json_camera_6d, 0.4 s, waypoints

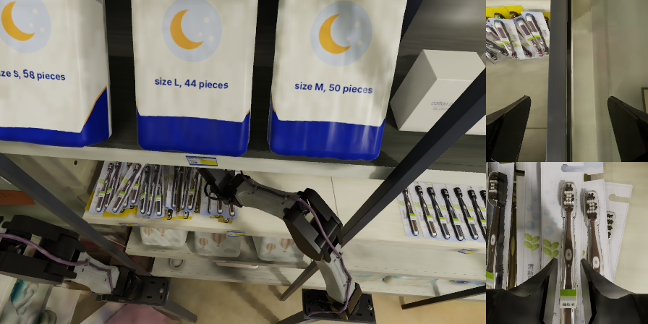R -79 76 979, -13 -23 97, 99 6 15, 26. L -600 161 719, 2 8 100, -100 -7 3, 87. Camera 912, 2 -55 -84
{"right": {"position": [-0.079, 0.076, 0.979], "rotation": [0.087, -0.973, -0.216, 0.988, 0.056, 0.145], "gripper": 0.026}, "left": {"position": [-0.600, 0.161, 0.719], "rotation": [-0.073, 0.994, -0.075, -0.997, -0.071, 0.029], "gripper": 0.087}}

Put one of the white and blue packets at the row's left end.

{"right": {"position": [-0.080, 0.081, 0.986], "rotation": [0.073, -0.973, -0.217, 0.989, 0.043, 0.139], "gripper": 0.026}, "left": {"position": [-0.600, 0.161, 0.719], "rotation": [-0.073, 0.995, -0.075, -0.997, -0.071, 0.029], "gripper": 0.087}}
